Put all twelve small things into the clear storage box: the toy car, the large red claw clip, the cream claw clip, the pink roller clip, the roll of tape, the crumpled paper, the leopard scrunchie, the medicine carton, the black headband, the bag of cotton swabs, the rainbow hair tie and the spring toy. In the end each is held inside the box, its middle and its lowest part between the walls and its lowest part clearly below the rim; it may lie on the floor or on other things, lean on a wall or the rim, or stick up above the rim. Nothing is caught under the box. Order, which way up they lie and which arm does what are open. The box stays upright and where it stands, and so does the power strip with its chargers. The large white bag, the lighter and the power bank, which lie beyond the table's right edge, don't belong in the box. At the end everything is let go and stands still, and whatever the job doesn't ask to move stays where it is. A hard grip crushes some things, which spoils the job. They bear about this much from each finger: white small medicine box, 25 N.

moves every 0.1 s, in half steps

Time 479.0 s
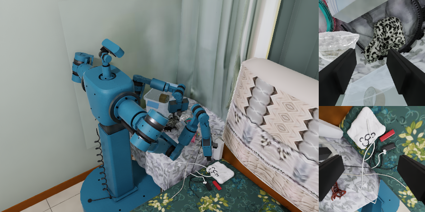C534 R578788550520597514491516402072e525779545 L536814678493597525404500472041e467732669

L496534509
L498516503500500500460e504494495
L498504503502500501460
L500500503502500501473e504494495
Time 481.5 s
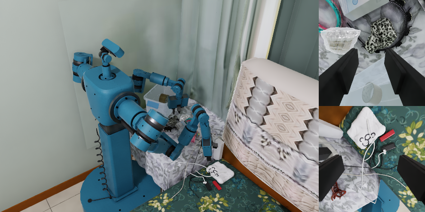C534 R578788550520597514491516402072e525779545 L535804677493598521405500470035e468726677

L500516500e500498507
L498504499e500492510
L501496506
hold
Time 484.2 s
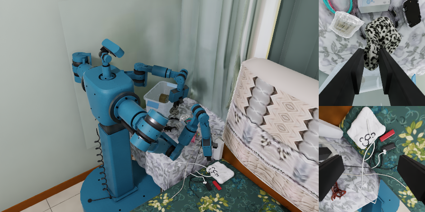C534 R578788550520597514491516402072e525779545 L534788676486598516422499438019e471713676

L504464478500452500490
L502476484500464500490
L502482497503476500490
L503490500503488500490
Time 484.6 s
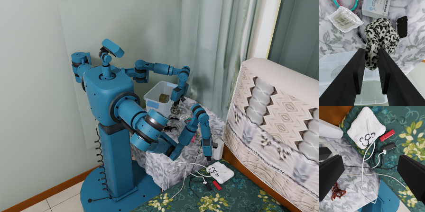C534 R578788550520597514491516402072e525779545 L534784673483598512438499421017e473707670

L503496502502498501484
L502500501500500500485
L500498503500500500485
hold
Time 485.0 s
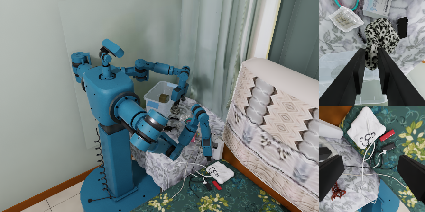C534 R578788550520597514491516402072e525779545 L534783673483598512439500420016e473705670

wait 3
Le501498498
L499500502500502500490e499500502
L499500504502506501490e498504506
L499500504502508501490e498508506
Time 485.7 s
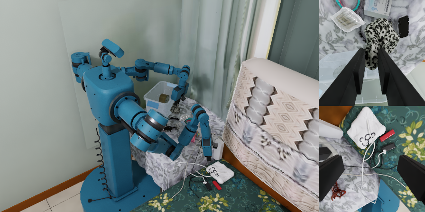C534 R578788550520597514491516402072e525779545 L535783674484598514437501422016e473705670

L500498507500510500490e495512516
L500498507500514500490e494514525
L503496512501514498490e494516525
L506494515501514496490e491520528
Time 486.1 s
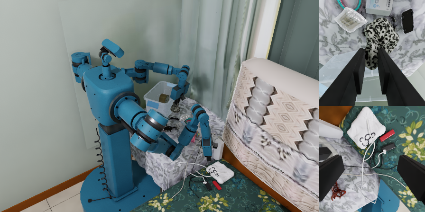C534 R578788550520597514491516402072e525779545 L535782676486598517430502429016e472708673

L511490518502514494490e491524533
L515486524502514491490e490524530
L517482528501512488490e489528532
L519478534502508487490e487532530
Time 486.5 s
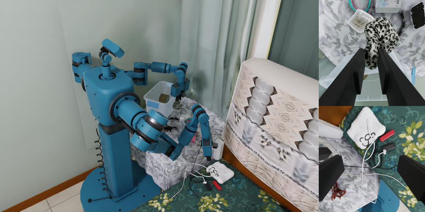C534 R578788550520597514491516402072e525779545 L538778681494598519424508435016e470713679

L522474541504506485490e488532526
L522470551503504482490e487534528
L519468559503500482490e484536528
L513468567503496482490e484536525
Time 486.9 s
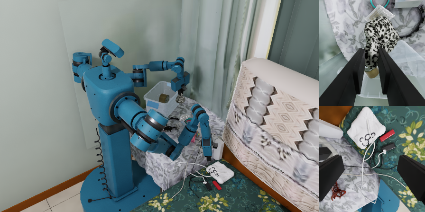C534 R578788550520597514491516402072e525779545 L543772692506597523424519438017e467719685

L507468575504492481490e481538526
L499470582504488481490e481540526
L490472587505484484490e482538521
L482476588504482485490e482536517
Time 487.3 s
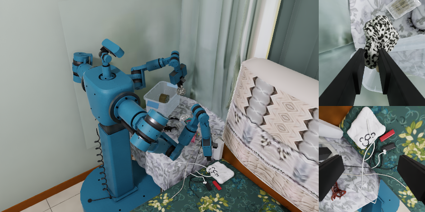C534 R578788550520597514491516402072e525779545 L542764712517594529434533432017e463728690

L473480587502482487490e482536517
L467486585501480488490e482534514
L463490580503480490490e483530512
L462494571502480491490e484528511
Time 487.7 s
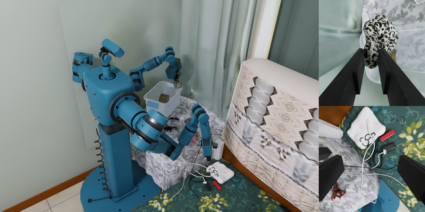C534 R578788550520597514491516402072e525779545 L535762730520592533447539424017e460735693

L462498561502482494490e487522508
L467500551501486496490e490518507
L475500537500490497490e492512504
L485500521500492497490e495508504
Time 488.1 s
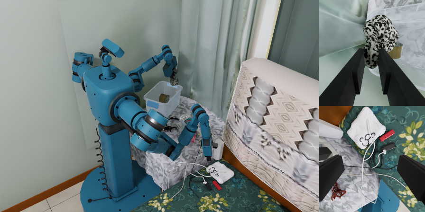C534 R578788550520597514491516402072e525779545 L529762738519591536455540420017e458738694

L494498508e496504502
L498498503
L500498503
L500498503
L498496503
